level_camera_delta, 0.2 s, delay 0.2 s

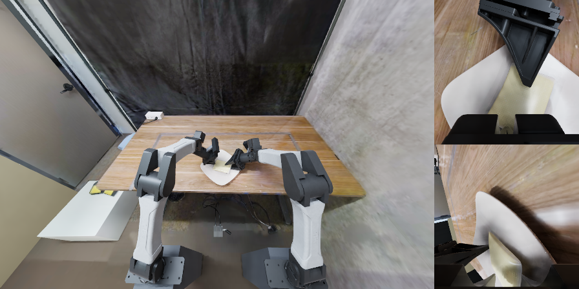R 55 618 406, -73 61 29, 57 79 -22, 34. L -35 630 437, 69 72 9, 10 3 -99, 0. Camera 650, -1 72 69, 100 2 0

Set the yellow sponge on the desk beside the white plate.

R473495515501503498501 L498504498499500501500
